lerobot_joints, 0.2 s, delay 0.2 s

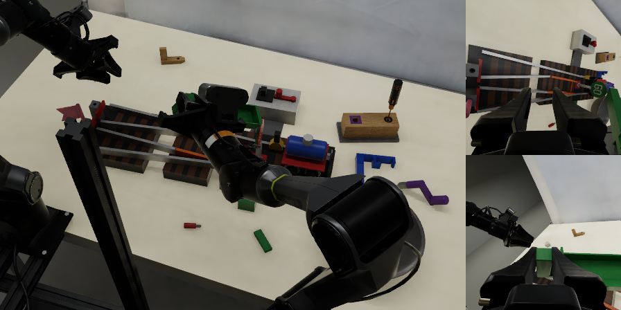R joints 57 73 -28 19 -34 15, 221 25 283, 64 76 -13, 63 -61 -49, 18. L joints 13 76 -54 -37 60 9, 292 247 207, 40 -43 -81, 28 -78 56, 28. Camera -360 -317 960, 57 25 -78, 40 -92 0
{"right_j1.pos": 57.4, "right_j2.pos": 72.7, "right_j3.pos": -28.5, "right_j4.pos": 19.1, "right_j5.pos": -34.5, "right_j6.pos": 15.4, "right_grip.pos": 18, "left_j1.pos": 12.7, "left_j2.pos": 76.5, "left_j3.pos": -53.5, "left_j4.pos": -37.2, "left_j5.pos": 60.0, "left_j6.pos": 8.5, "left_grip.pos": 28}

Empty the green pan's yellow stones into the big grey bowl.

{"right_j1.pos": 61.2, "right_j2.pos": 79.9, "right_j3.pos": -28.5, "right_j4.pos": 3.1, "right_j5.pos": -42.2, "right_j6.pos": 11.1, "right_grip.pos": 0, "left_j1.pos": 12.7, "left_j2.pos": 76.5, "left_j3.pos": -53.5, "left_j4.pos": -37.2, "left_j5.pos": 60.0, "left_j6.pos": 8.5, "left_grip.pos": 28}
